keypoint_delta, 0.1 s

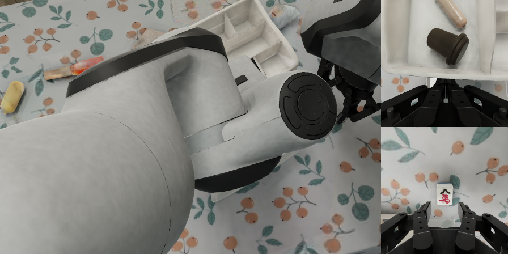R 267 803 400, -17 98 -11, 53 0 -85, 44. L 55 727 314, -19 93 31, 85 0 53, 1. Camera 876, 0 91 41, 100 0 0

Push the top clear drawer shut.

R500500500497500504502500496 L501501503495500497503500502
